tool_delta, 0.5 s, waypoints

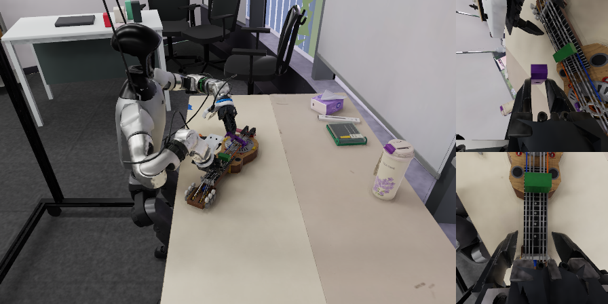R -52 698 853, 22 86 46, 90 0 -44, 57. L 15 617 953, 24 60 -76, -27 79 54, 22. Camera 768, 0 59 81, 100 0 0

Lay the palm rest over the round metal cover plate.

R500500500500500500501 L482543494470474560484
